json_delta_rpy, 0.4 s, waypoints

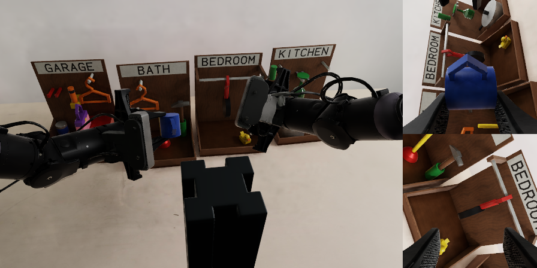R 380 -147 205, 80 39 -45, 58 -33 75, 56. L 323 42 208, 64 -72 -28, -45 -5 -89, 42. Camera -132 -8 579, 76 -5 -65, -7 -100 0

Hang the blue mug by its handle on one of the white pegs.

{"right": {"position": {"x": -66.4, "y": 89.6, "z": 11.3}, "rotation": {"roll": -7.1, "pitch": -13.3, "yaw": 30.3}, "grip": 0.57}, "left": {"position": {"x": -3.0, "y": -8.6, "z": -1.7}, "rotation": {"roll": 0.7, "pitch": -1.2, "yaw": -1.8}, "grip": 0.31}}
